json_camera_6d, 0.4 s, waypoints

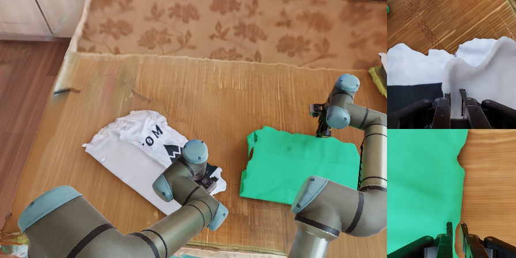R 538 19 1399, -1 57 82, 12 -81 57, 14. L -2 223 1229, -2 51 86, -67 63 -40, 14. Camera 1257, 0 -50 -86
{"right": {"position": [0.538, 0.019, 1.399], "rotation": [-0.993, -0.103, 0.056, 0.117, -0.813, 0.571], "gripper": 0.014}, "left": {"position": [-0.002, 0.223, 1.229], "rotation": [0.742, 0.583, -0.330, -0.670, 0.629, -0.395], "gripper": 0.014}}

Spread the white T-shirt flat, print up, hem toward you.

{"right": {"position": [0.529, 0.013, 1.392], "rotation": [-0.994, -0.098, 0.054, 0.111, -0.809, 0.577], "gripper": 0.060}, "left": {"position": [-0.001, 0.216, 1.222], "rotation": [0.750, 0.574, -0.329, -0.660, 0.613, -0.433], "gripper": 0.070}}
